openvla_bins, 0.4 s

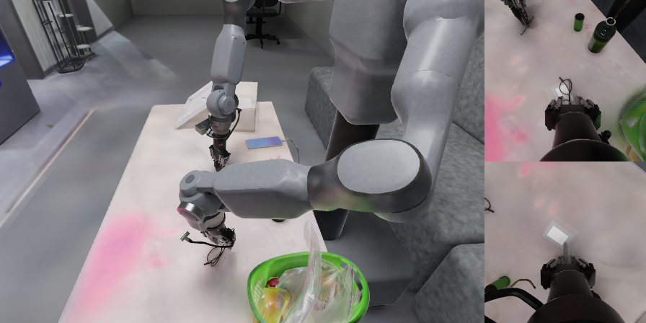R -92 44 1093, -6 82 57, -65 -47 60, 23. L -56 249 809, 11 61 78, 91 26 -33, 41. Camera 713, 0 -80 -61

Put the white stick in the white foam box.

128 131 131 128 128 128 63 129 128 129 128 128 128 117
